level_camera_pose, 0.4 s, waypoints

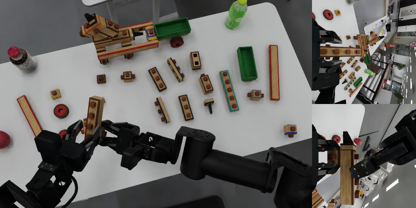R -173 862 165, -94 16 29, 18 -51 84, 31. L -184 790 159, 32 48 81, 95 -16 -28, 49. Camera 1045, 0 96 28, 100 0 0
R457715291406516529518449584031 L454698290532548581595484472049

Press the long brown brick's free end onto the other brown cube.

R457715291406516529518449584000 L456701296533548581595484472049
